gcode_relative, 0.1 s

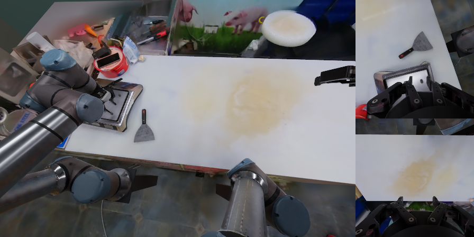R 379 -408 414, 48 1 -88, -1 100 1, 88. L 356 411 180, 2 1 -100, -94 34 -2, 45. Camera 78 -10 752, 39 11 -91, 12 -99 -7

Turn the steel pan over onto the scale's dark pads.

T2 G91 G1 X0.3 Y1.2 Z-6.9 A0.0 B0.0 C0.5 S44.3
